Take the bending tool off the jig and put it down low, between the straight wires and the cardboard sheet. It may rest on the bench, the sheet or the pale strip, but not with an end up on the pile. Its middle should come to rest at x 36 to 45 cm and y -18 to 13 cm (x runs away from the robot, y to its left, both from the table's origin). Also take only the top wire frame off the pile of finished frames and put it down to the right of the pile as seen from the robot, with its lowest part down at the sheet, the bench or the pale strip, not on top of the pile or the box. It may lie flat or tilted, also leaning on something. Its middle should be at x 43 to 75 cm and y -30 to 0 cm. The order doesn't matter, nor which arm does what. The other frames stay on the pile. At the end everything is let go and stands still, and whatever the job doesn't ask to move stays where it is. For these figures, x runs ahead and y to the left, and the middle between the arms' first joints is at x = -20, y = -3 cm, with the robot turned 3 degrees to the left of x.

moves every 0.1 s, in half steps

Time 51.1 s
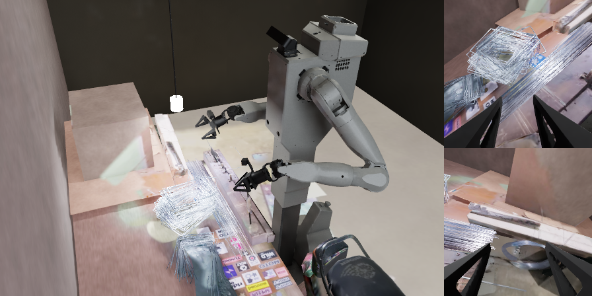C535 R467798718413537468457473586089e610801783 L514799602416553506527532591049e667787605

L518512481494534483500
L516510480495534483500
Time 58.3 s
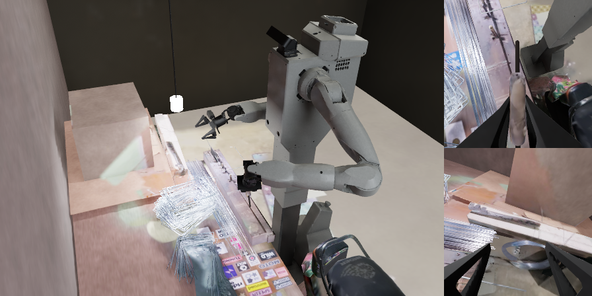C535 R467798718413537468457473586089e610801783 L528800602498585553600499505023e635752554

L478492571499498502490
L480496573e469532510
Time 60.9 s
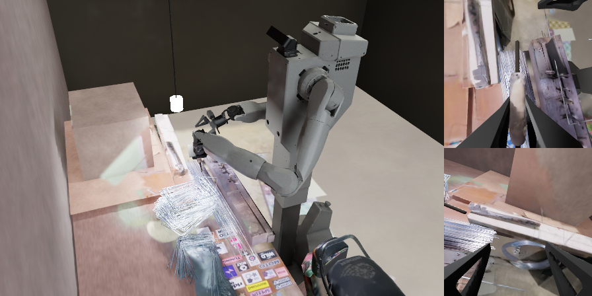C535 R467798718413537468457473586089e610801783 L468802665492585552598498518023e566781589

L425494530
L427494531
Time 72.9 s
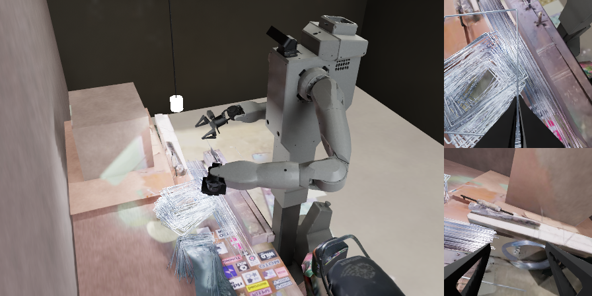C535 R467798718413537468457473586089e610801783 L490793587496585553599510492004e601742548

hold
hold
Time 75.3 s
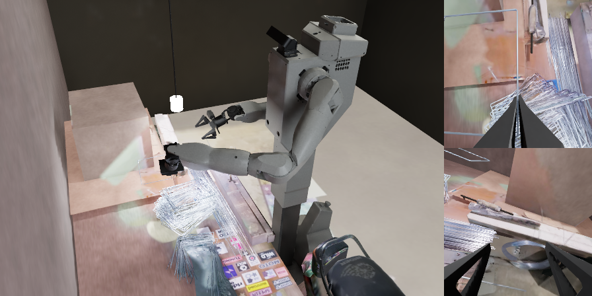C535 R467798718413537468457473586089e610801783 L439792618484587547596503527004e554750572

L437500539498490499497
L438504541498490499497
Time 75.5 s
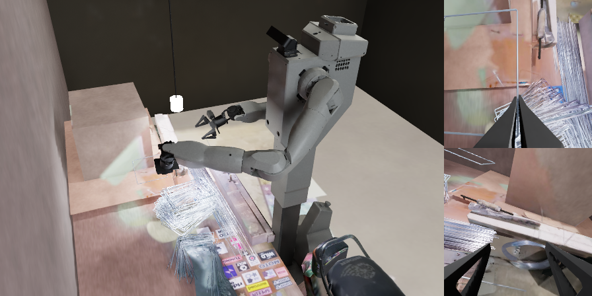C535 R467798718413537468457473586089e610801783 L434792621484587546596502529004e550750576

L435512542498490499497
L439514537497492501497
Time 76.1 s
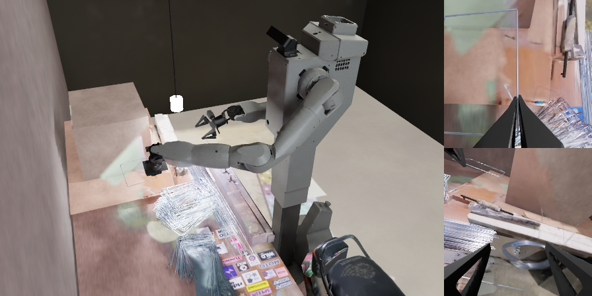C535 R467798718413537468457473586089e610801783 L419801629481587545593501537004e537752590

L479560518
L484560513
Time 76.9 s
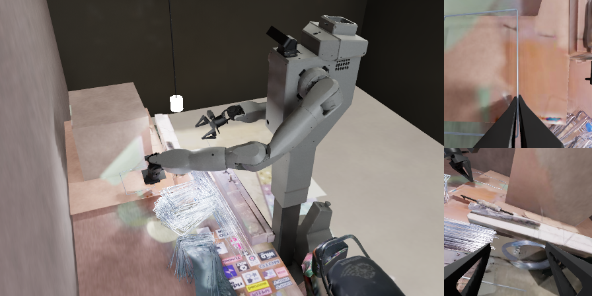C535 R467798718413537468457473586089e610801783 L416816632481587545593502537004e534756599

L499522504e500514517
L497518503
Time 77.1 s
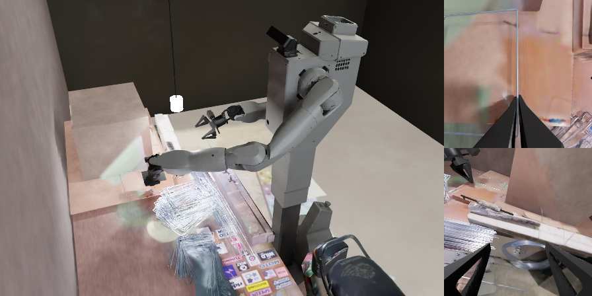C535 R467798718413537468457473586089e610801783 L415818631480588544593503537004e534757600

L499520508
L502520507
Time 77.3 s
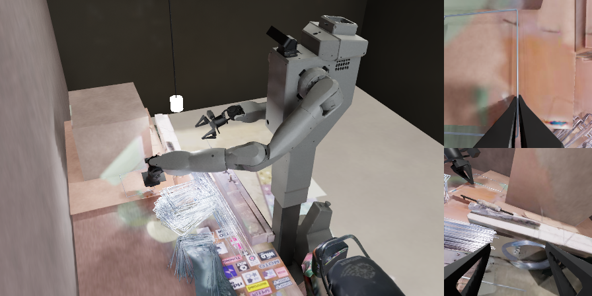C535 R467798718413537468457473586089e610801783 L415820631480588544593502537004e533758601

L502516505
L501510504
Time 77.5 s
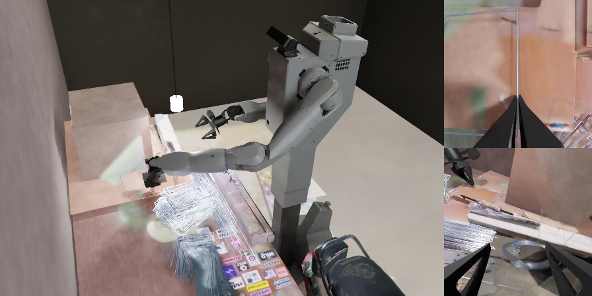C535 R467798718413537468457473586089e610801783 L416821632481588544593502537004e534758602

L497504503
L497502503
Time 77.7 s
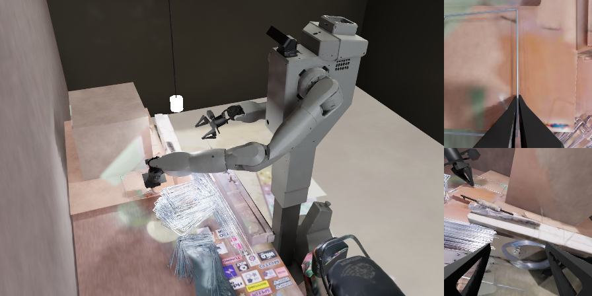C535 R467798718413537468457473586089e610801783 L416821632481588544593502537004e534758602

L497500503
L497500503
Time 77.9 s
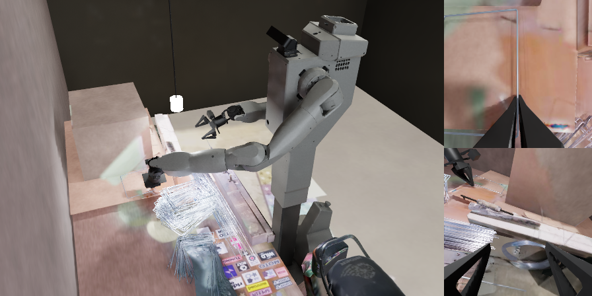C535 R467798718413537468457473586089e610801783 L416821632481588544593502537004e533758602

L499500504
hold
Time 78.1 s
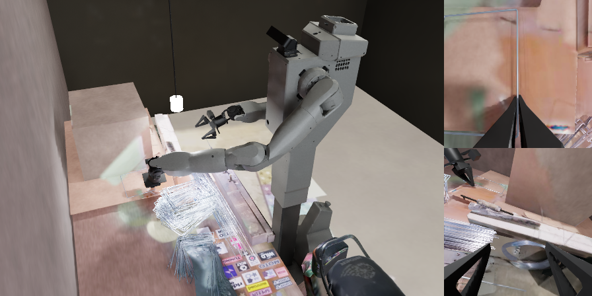C535 R467798718413537468457473586089e610801783 L416821632481588544593502537004e533758602

hold
hold
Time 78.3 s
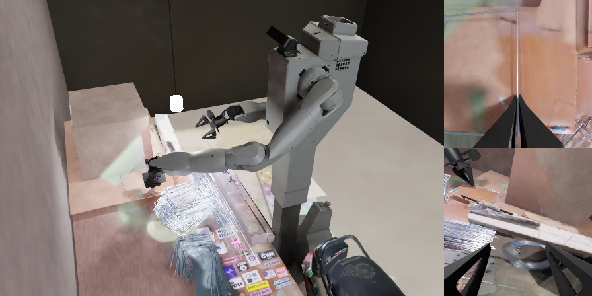C535 R467798718413537468457473586089e610801783 L416821632481588544593502537004e533758602

L500500500500500500527
L500500500500500500527
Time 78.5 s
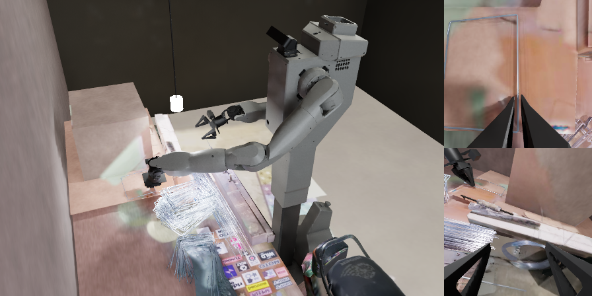C535 R467798718413537468457473586089e610801783 L416821632481588544593502537019e533758602

L500500500500500500520
hold
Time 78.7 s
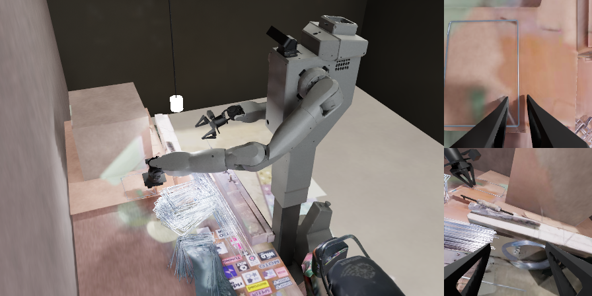C535 R467798718413537468457473586089e610801783 L416821632481588544593502537029e533758602

hold
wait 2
L500480500
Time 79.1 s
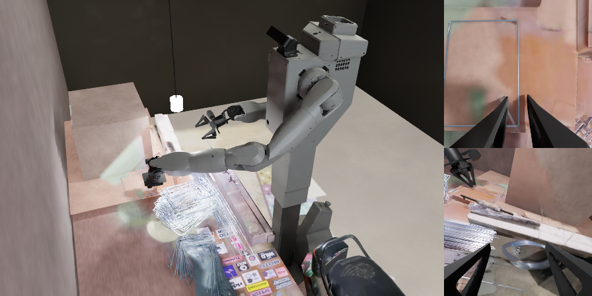C535 R467798718413537468457473586089e610801783 L416821632481588544593502537030e533758602

L500460500
L503434497
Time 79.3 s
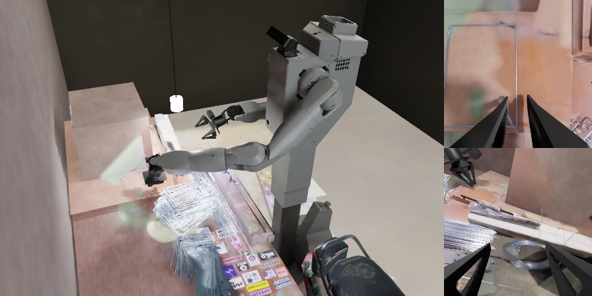C535 R467798718413537468457473586089e610801783 L416818634482588544593501536030e534758601

L505410491
L508406479
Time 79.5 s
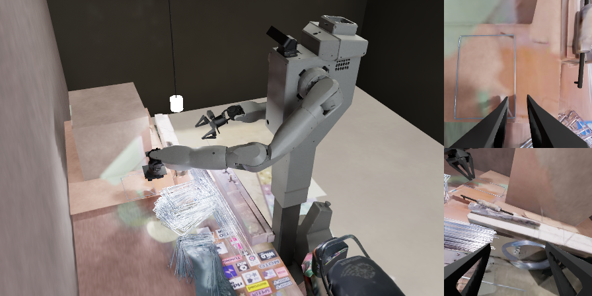C535 R467798718413537468457473586089e610801783 L417810634481588544593502536030e535756597

L511412476
L508452484
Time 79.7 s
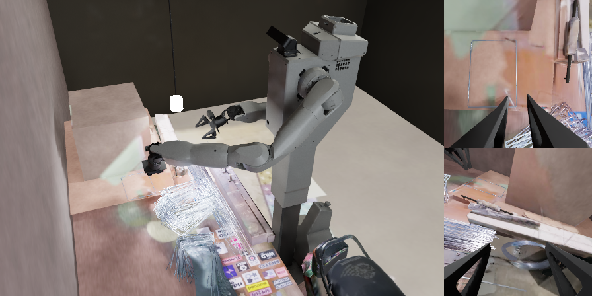C535 R467798718413537468457473586089e610801783 L417801632480588544593503536030e536753593

L503484491
L501500496
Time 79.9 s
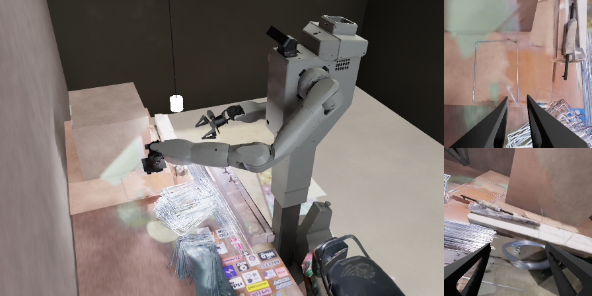C535 R467798718413537468457473586089e610801783 L417799631480588544593504536030e536752592

L504504501
L504504501
L504504501
hold
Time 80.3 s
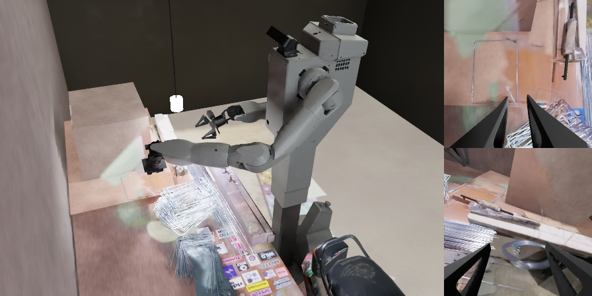C535 R467798718413537468457473586089e610801783 L418800631480588544593503536030e536752592

hold
hold
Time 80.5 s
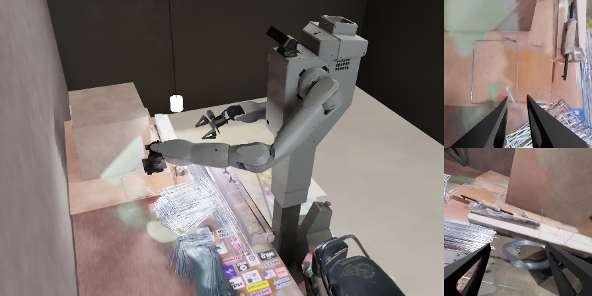C535 R467798718413537468457473586089e610801783 L418800631480588544593503536030e536752592

hold
hold
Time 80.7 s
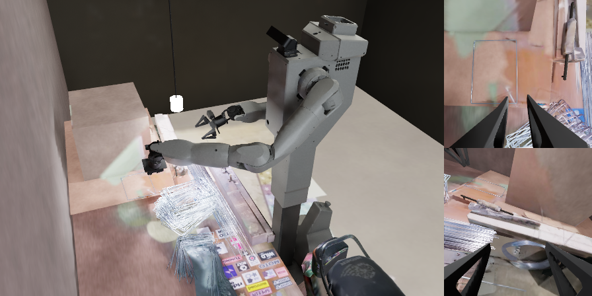C535 R467798718413537468457473586089e610801783 L418800631480588544593503536030e536752592

hold
hold
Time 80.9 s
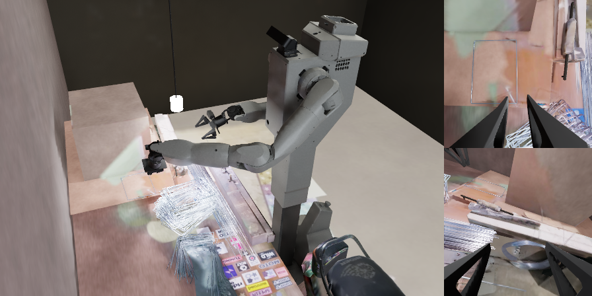C535 R467798718413537468457473586089e610801783 L418800631480588544593503536030e536752592

hold
hold
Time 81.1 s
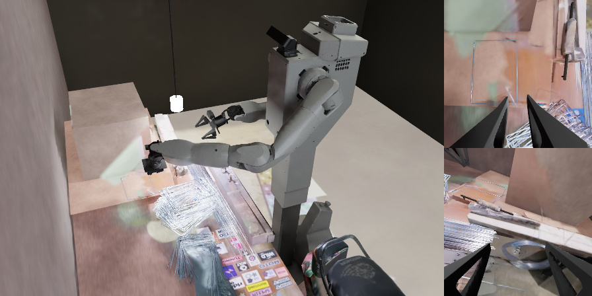C535 R467798718413537468457473586089e610801783 L418800631480588544593503536030e536752592

hold
hold
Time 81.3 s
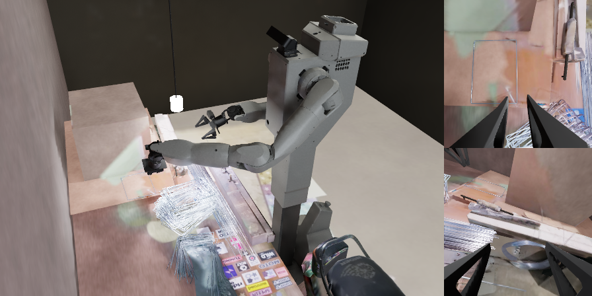C535 R467798718413537468457473586089e610801783 L418800631480588544593503536030e536752592

hold
hold
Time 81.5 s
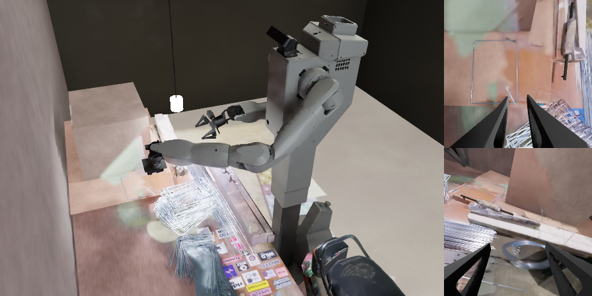C535 R467798718413537468457473586089e610801783 L418800631480588544593503536030e536752592

done
